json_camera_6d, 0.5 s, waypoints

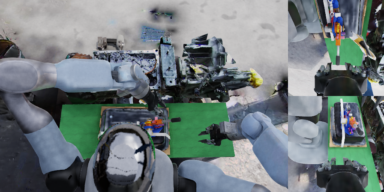R 260 196 1023, -46 30 83, 3 -94 35, 26. L 93 72 995, 54 49 68, 12 -85 51, 45. Camera 1726, 1 -38 -92
{"right": {"position": [0.260, 0.196, 1.023], "rotation": [-0.887, -0.185, -0.424, 0.027, -0.936, 0.352], "gripper": 0.026}, "left": {"position": [0.093, 0.072, 0.995], "rotation": [-0.830, 0.197, 0.522, 0.122, -0.849, 0.514], "gripper": 0.045}}

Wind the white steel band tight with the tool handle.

{"right": {"position": [0.260, 0.196, 1.023], "rotation": [-0.887, -0.183, -0.423, 0.026, -0.936, 0.351], "gripper": 0.026}, "left": {"position": [0.150, 0.105, 1.039], "rotation": [-0.827, 0.200, 0.525, 0.120, -0.850, 0.513], "gripper": 0.045}}
